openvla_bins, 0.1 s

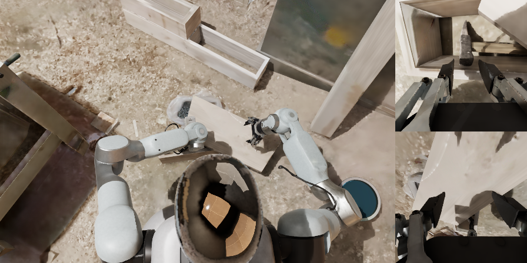R 219 7 1404, -33 15 93, 9 99 -13, 71. L -77 84 1493, -23 26 94, 97 -4 25, 37. Camera 1552, 1 -34 -94

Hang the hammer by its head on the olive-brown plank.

128 128 128 128 128 128 194 128 128 129 128 128 128 102
